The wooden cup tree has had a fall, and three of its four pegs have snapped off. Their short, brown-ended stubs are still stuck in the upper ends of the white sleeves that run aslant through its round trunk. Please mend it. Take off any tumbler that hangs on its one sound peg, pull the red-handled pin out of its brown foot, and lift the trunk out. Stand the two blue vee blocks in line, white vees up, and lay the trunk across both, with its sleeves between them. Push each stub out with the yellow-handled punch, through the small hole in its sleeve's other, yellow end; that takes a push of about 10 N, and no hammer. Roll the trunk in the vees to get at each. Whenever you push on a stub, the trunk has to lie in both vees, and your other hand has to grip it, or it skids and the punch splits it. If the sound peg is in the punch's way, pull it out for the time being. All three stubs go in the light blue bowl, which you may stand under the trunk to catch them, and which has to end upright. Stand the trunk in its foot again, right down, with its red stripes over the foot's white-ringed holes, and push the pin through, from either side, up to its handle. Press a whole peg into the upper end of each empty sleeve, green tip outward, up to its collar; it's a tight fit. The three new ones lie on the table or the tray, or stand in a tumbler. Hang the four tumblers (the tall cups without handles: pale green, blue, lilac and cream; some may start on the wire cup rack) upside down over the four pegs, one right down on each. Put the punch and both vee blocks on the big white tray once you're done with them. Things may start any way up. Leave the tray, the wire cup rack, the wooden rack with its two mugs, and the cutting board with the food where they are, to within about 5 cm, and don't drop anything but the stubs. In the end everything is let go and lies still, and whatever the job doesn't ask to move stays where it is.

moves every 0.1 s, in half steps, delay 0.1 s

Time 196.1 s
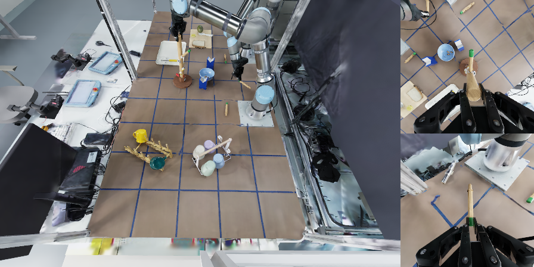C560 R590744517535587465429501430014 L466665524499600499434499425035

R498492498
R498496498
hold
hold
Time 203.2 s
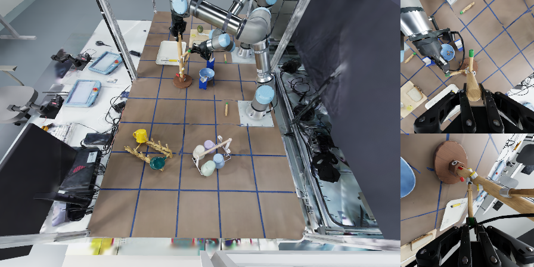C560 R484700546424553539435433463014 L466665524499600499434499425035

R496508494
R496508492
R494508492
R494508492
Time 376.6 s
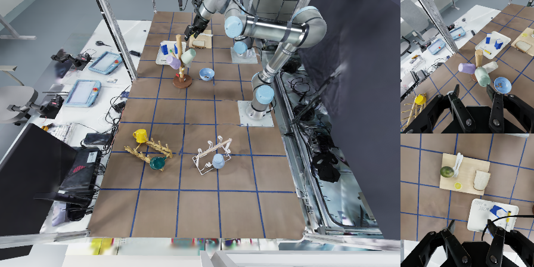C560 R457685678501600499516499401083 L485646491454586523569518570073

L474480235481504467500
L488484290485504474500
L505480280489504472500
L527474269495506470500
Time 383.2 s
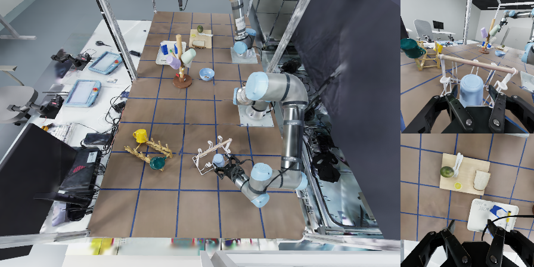C560 R457685678501600499516499401083 L530726332450542575578485561081

L492502510
L494500506500500500460
L496498504500500500460
L498498502500500500460
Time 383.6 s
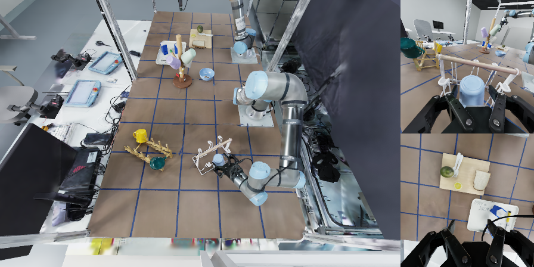C560 R457685678501600499516499401083 L529726334450542575578485561081

hold
L500498500500500500460
L500498500500500500460
L500498500500500500460
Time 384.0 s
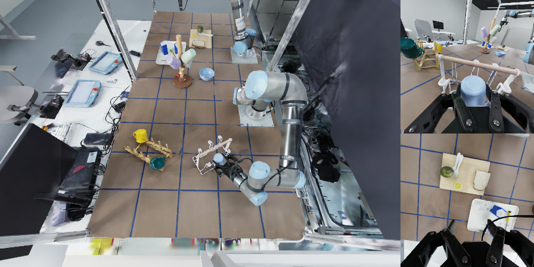C560 R457685678501600499516499401083 L529726334450542575578485561062

L500498500500500500460
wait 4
L500476498
L500452498
L500410498
L500378496
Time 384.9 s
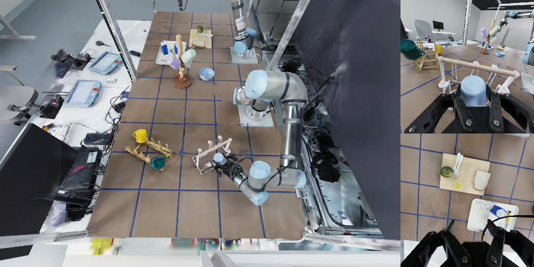C560 R457685678501600499516499401083 L529724334450542575578485561062

L500354496
L500342496
L500356498
L500374498
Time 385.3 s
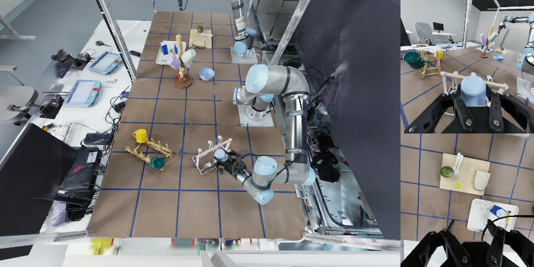C560 R457685678501600499516499401083 L529707334450542575578485561062

L500412500
L500444500
L500470500
L502486500
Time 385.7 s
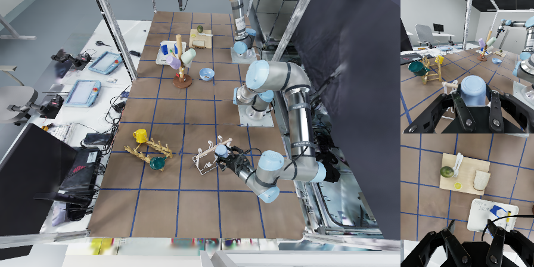C560 R457685678501600499516499401083 L529695334450542575578485561062

L502494498
hold
hold
hold
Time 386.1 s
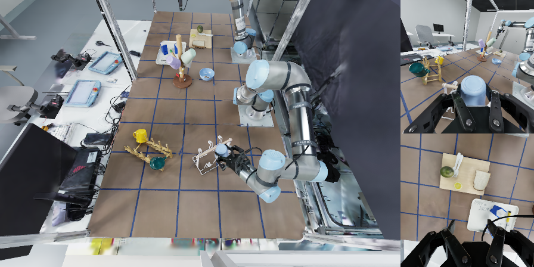C560 R457685678501600499516499401083 L529694333450542575578485561062

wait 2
L488498498496502498490
L456488495488506492490
L406466495476512487490
L342436499461516481490
L280400513447520478490
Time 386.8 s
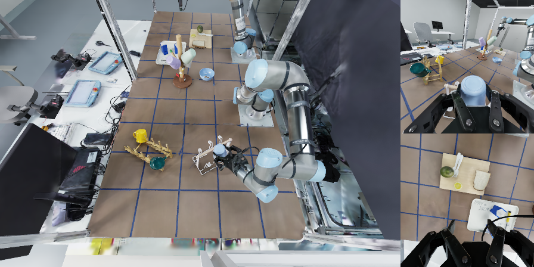C560 R457685678501600499516499401083 L524693333453547574579486560062

L310410514455516483490
L269378539448516486490
L327402537462510491490
L282364569452510495490
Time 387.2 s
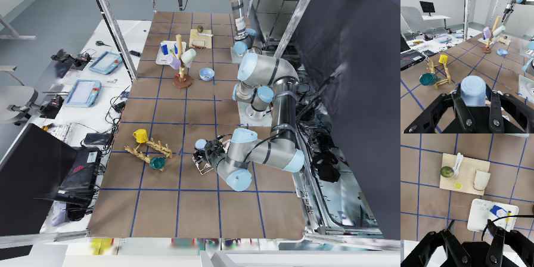C560 R457685678501600499516499401083 L500682334463565566582490556062

L334392559464508499490
L289348600456508505490
L338380585466506505490
L306338626460506511490
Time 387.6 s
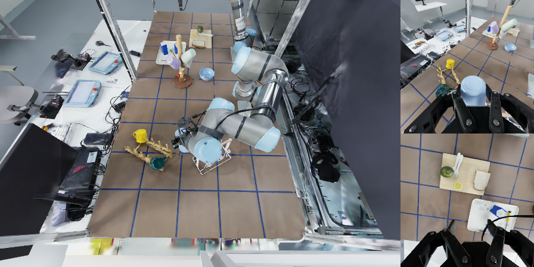C560 R457685678501600499516499401083 L477667341466576555584499554062

L353372604470504511490
L332340643466504517490
L377376614474502515490
L368354642475504519490
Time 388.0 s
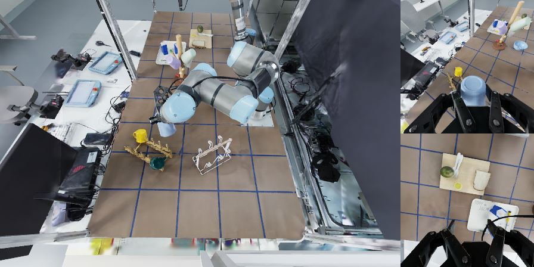C560 R457685678501600499516499401083 L457651354463582545585510551062

L378352648477504521490
L398368635481502519490
L429404600486502514490
L458440565492500510490
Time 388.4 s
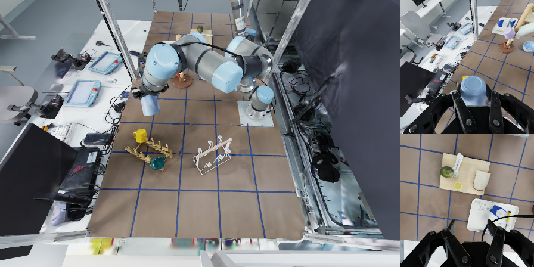C560 R457685678501600499516499401083 L443634370458583537585522549062

L477466537496500506490
L489482520
L494490510
L498494506
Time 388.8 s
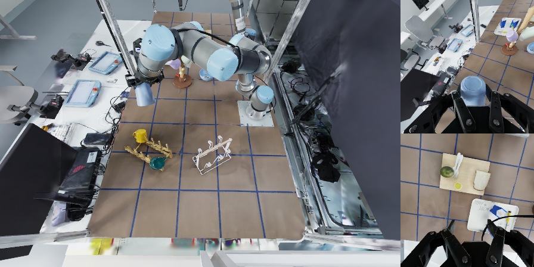C560 R457685678501600499516499401083 L439629376455582535584525548062

L498496504
hold
hold
hold
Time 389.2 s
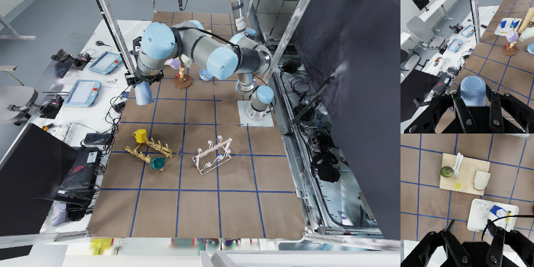C560 R457685678501600499516499401083 L439628377455582535584526548062

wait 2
L492506514502502498490
L468520555506502494490
L434540620512504490490
L396568701519508481490
L407560679518506483490
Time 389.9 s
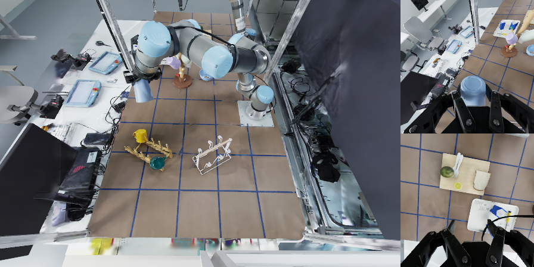C560 R457685678501600499516499401083 L435630383457582537585523548062

L391580747521508477490
L420562693516506484490
L410584773519508475490
L434566714515506480490
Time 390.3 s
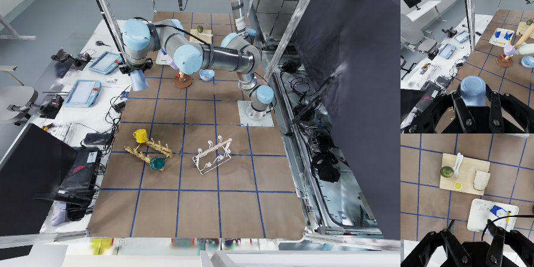C560 R457685678501600499516499401083 L423638409464582545588513547062

L429594804519510471490
L449574740515508478490
L456596829517510469490
L472576757511508476490
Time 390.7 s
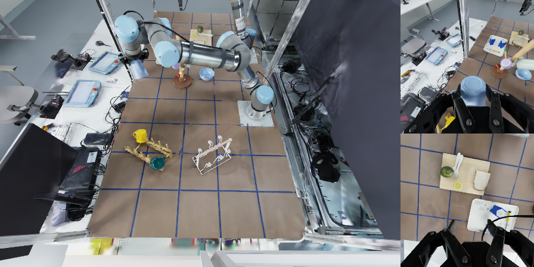C560 R457685678501600499516499401083 L415647440474581552590501544062

L484558693507506480490
L498578764509508474490
L502562706507506478490
L523592805507508470490
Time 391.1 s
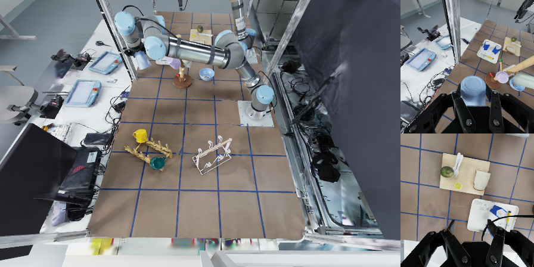C560 R457685678501600499516499401083 L412655470484581556591490541062

L523574743505506476490
L551594811505508468490
L545574739503506474490
L571588782503508470490
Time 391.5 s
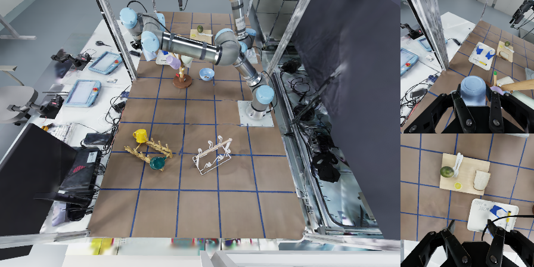C560 R457685678501600499516499401083 L415664503495581559590479538062

L558568712501506478490
L577574734499508476490
L583572724499508476490
L578566692499506478490
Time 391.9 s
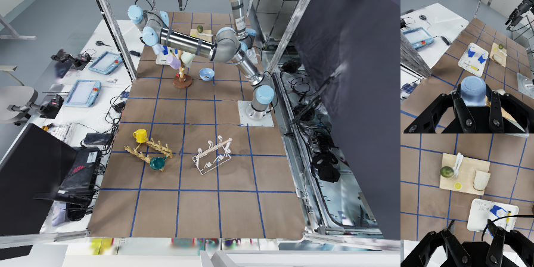C560 R457685678501600499516499401083 L423673532505580559588469535062

L558548638500504484490
L537530585500502490490
L519518545
L509514522
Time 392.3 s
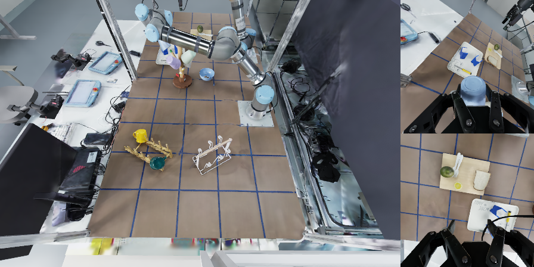C560 R457685678501600499516499401083 L430678550511580559587463533062

L504510510
L502508504
L500506502
L500504500
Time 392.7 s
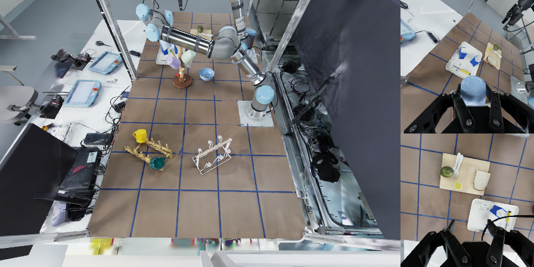C560 R457685678501600499516499401083 L431680553512580559586462533062

hold
hold
hold
hold
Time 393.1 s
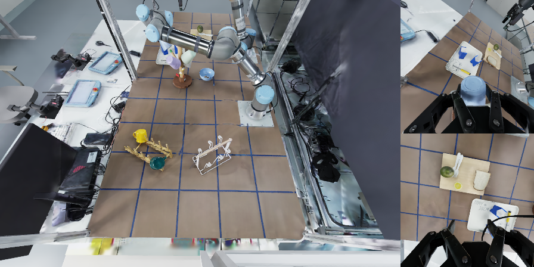C560 R457685678501600499516499401083 L431680553513580559586462533062

hold
L508506496
L516514492498502502490
L524522489
L522518487
L524524485
L524526485
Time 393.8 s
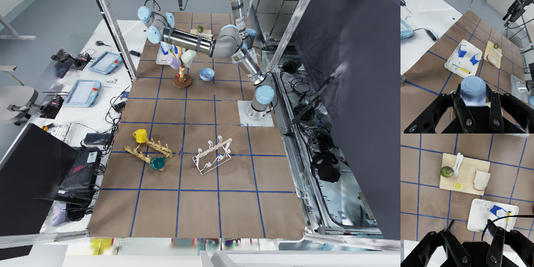C560 R457685678501600499516499401083 L433683552513580558587462533062

L524530483
L525532481
L525534481
L525534481
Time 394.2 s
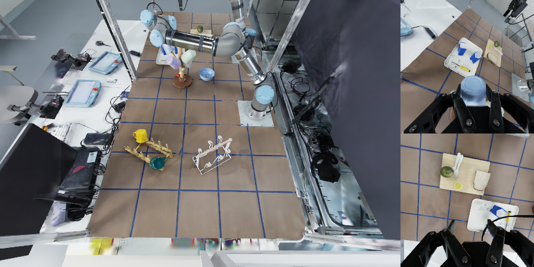C560 R457685678501600499516499401083 L436687550513580558587462533062

L518526485
L518524485
L516522486
L518522485
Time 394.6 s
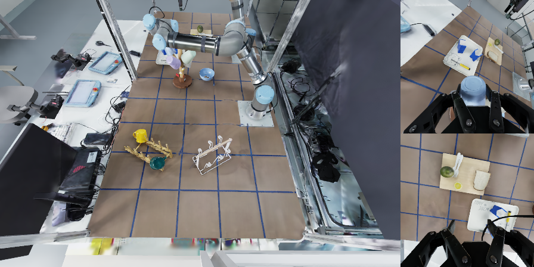C560 R457685678501600499516499401083 L439691548513580558587462533062

L516522486
L516520488
L514518488
L514516490
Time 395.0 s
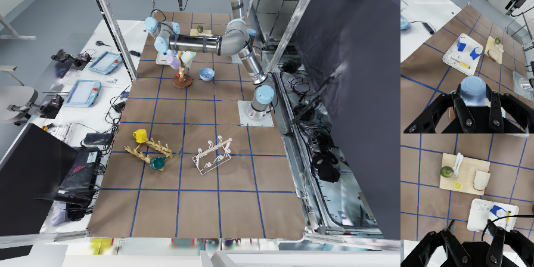C560 R457685678501600499516499401083 L441694547513580558587462533062

L512516490
L512514492
L510512492
L508508494
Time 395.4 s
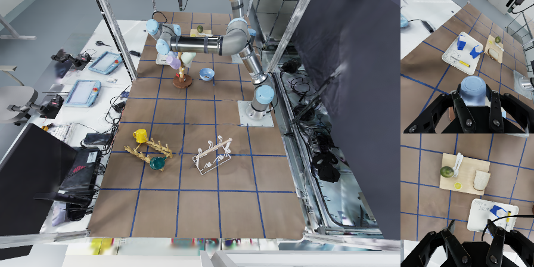C560 R457685678501600499516499401083 L442696546513580558587462533062

L506506494
L506506494
L506506494
L506506494
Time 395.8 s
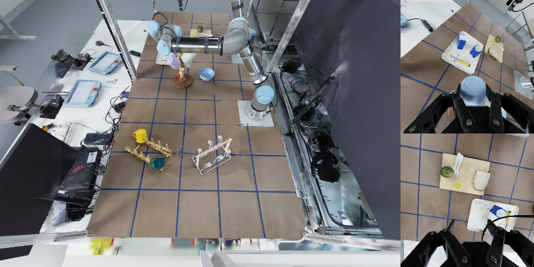C560 R457685678501600499516499401083 L443697545513580558587462533062

L506506494
L506504496
L504504496
L504504496
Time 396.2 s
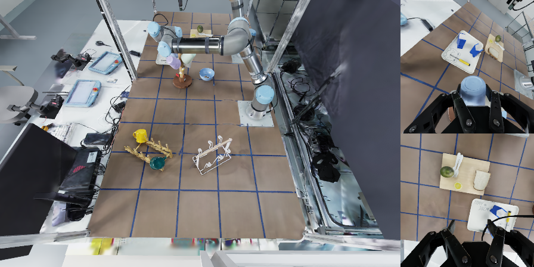C560 R457685678501600499516499401083 L444698545513580558587462533062

L504504496
L504504496
L504504496
L504502496
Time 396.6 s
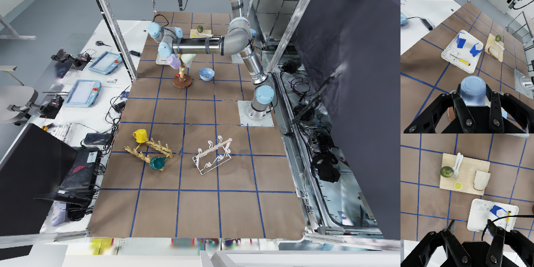C560 R457685678501600499516499401083 L444699544513580558587462533062

L504502496
L504502496
L504504496
L504502496
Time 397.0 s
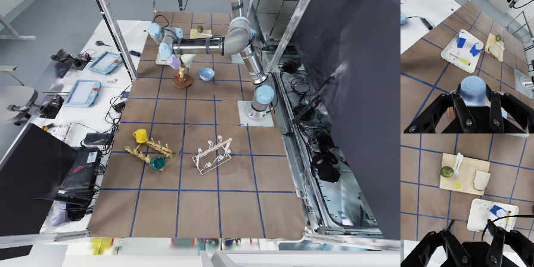C560 R457685678501600499516499401083 L445700544513580558587462533062

L502500496
hold
hold
hold
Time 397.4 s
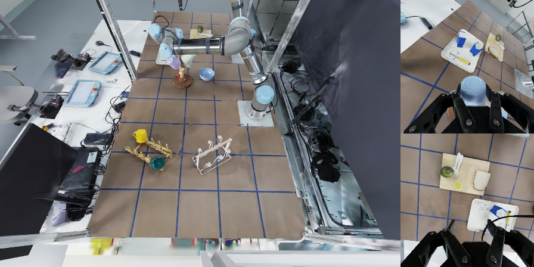C560 R457685678501600499516499401083 L445700544513580558587462533062

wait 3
L502502500
L502504500
L504506498
L504506498
L504506498
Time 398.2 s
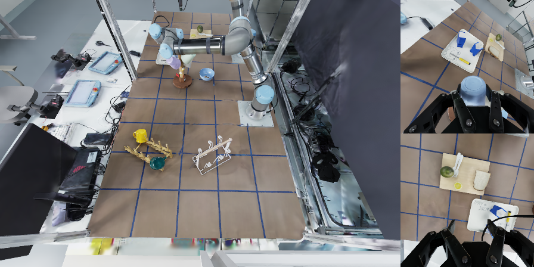C560 R457685678501600499516499401083 L445700543513580558587463533062

L504506498
L504506498
L504506498
L504506498
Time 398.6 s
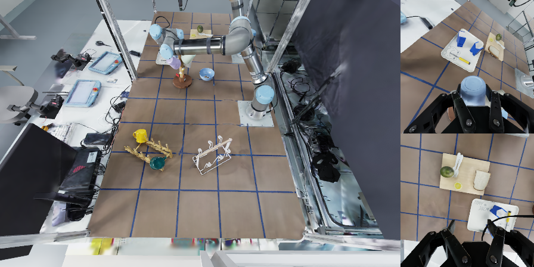C560 R457685678501600499516499401083 L446701543513580558587463533062

L504508498
L504508498
L504508498
L502506498
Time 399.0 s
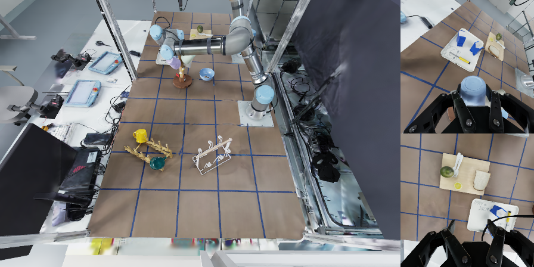C560 R457685678501600499516499401083 L446701543513580558587463533062

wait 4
L502502500
L502504498
L502504498
L504506496
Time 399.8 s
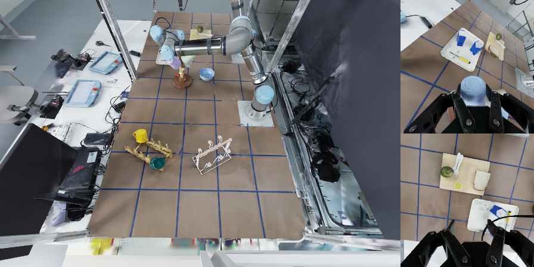C560 R457685678501600499516499401083 L446702542512580558587463533062

L500500500
hold
L498498502
L498498502
L498498502
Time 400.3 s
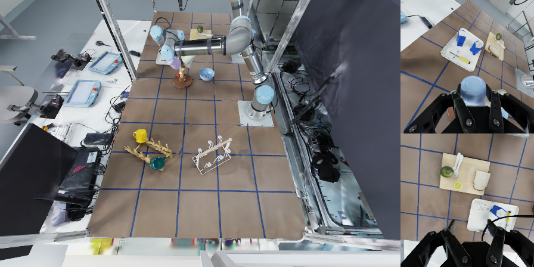C560 R457685678501600499516499401083 L447702542512580558587463533062

hold
hold
hold
hold
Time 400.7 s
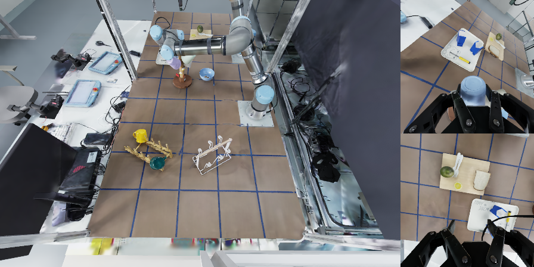C560 R457685678501600499516499401083 L446702542512580558587463533062

L500500502500500500519
L500500500500500500519
L500500500500500500519
L500500500500500500519
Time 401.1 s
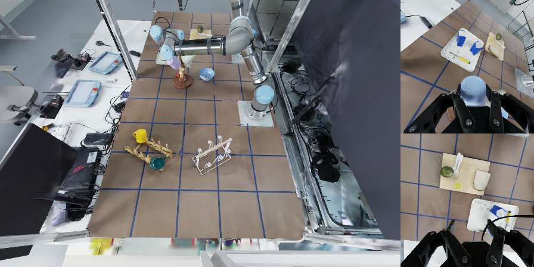C560 R457685678501600499516499401083 L446702542513580558587463533064

L500500500500500500515
hold
hold
hold
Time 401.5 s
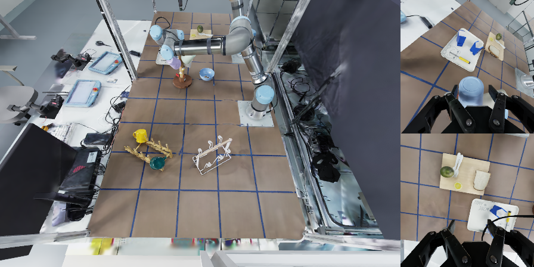C560 R457685678501600499516499401083 L446702542513580558587463533081

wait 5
L498482486
L495462472
L479428461
L465396451
L448370446
